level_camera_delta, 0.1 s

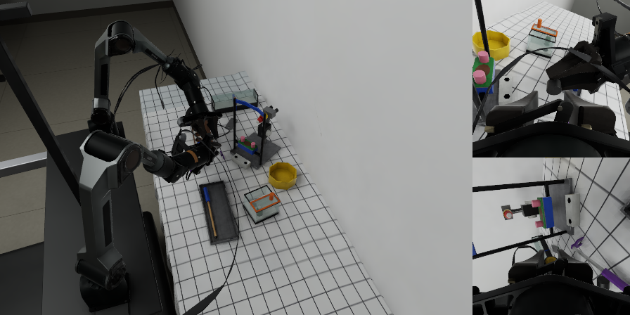R -65 735 750, 52 39 76, -34 91 -23, 21. L -83 726 798, 38 49 -78, -80 -26 -55, 32. Camera 836, 0 72 69, 100 0 0

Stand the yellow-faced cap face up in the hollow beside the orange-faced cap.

R500500500500500500479 L491489513500501500501
